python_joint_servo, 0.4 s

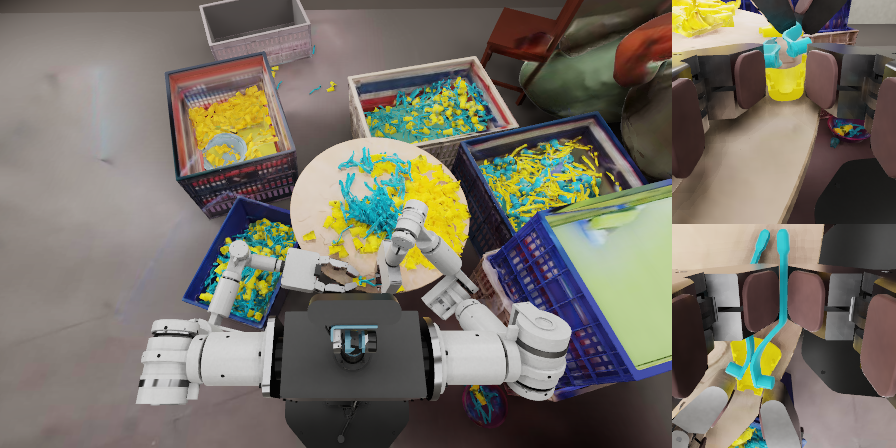R joints 140 -101 46 95 -144 131 150, 318 -127 23, 2 5 -100, -100 -6 -3, 13. L joints -92 -91 104 -91 -79 85 85, 339 -37 19, -14 -98 -17, -99 14 0, 28. Camera -102 27 1354, 46 1 -89, 0 -100 -1
right.servo_j([2.442, -1.771, 0.811, 1.651, -2.506, 2.279, 2.614])
right.gripper.move(0.013)
left.servo_j([-1.597, -1.582, 1.808, -1.581, -1.382, 1.487, 1.488])
left.gripper.move(0.028)

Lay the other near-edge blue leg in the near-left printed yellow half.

right.servo_j([2.440, -1.770, 0.804, 1.651, -2.511, 2.276, 2.613])
right.gripper.move(0.014)
